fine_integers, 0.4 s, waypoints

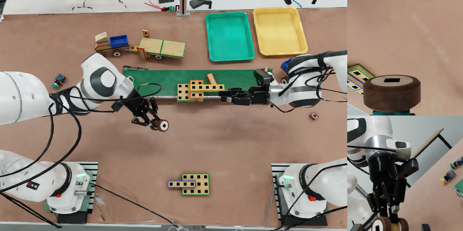R 313 -157 251, -1 100 -1, 70 0 -71, 54. L 222 114 194, -44 -58 -69, 86 -50 -12, 31. Camera -22 4 1024, 31 4 -95, 1 -100 -4
31324,-15668,25068,-14875,-6199,-5992,5364,22166,11388,19448,22596,13695,-10574,3078

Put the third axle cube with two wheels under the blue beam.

31359,-16119,25088,-14846,-6084,-6212,5361,27760,1739,21703,14990,16462,-15117,0
